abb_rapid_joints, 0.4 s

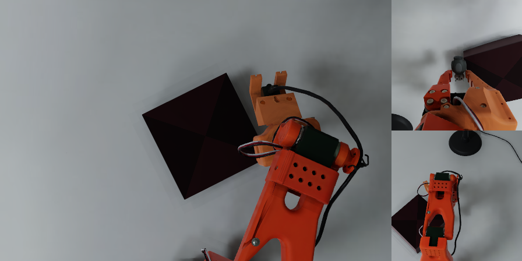R joints 22 5 2 84 -53, 188 -82 85, 0 1 -100, -20 98 1, 20. Camera 190 33 606, 2 -2 -100, 2 -100 2
MoveAbsJ [22.4,5.1,1.7,83.6,-53.2], vmax, fine, tool0;
g_MoveTo 19.9;

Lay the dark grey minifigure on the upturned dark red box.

MoveAbsJ [6.2,-0.4,9.1,81.1,-58.9], vmax, fine, tool0;
g_MoveTo 4.6;
